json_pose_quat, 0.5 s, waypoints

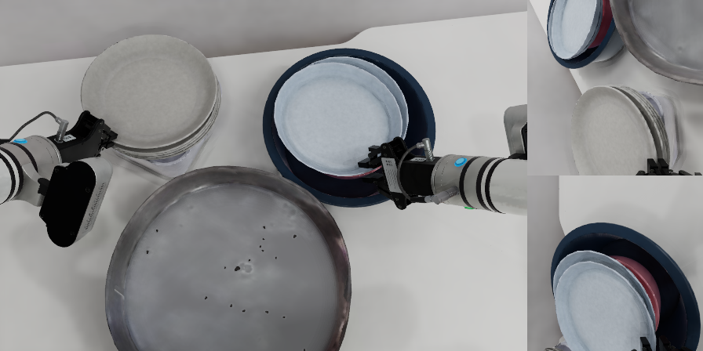R 434 -127 120, 42 46 -78, -82 -17 -54, 14. L 520 210 144, 48 -39 -79, -61 50 -62, 4. Camera 167 54 939, 32 -5 -95, -14 -99 0
{"right": {"position": [0.434, -0.127, 0.120], "rotation": [0.327, -0.765, 0.553, -0.037], "gripper": 0.014}, "left": {"position": [0.520, 0.210, 0.144], "rotation": [0.139, -0.405, 0.854, -0.295], "gripper": 0.004}}

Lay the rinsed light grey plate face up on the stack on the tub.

{"right": {"position": [0.437, -0.125, 0.115], "rotation": [0.327, -0.765, 0.553, -0.036], "gripper": 0.015}, "left": {"position": [0.520, 0.210, 0.140], "rotation": [0.142, -0.404, 0.855, -0.291], "gripper": 0.000}}
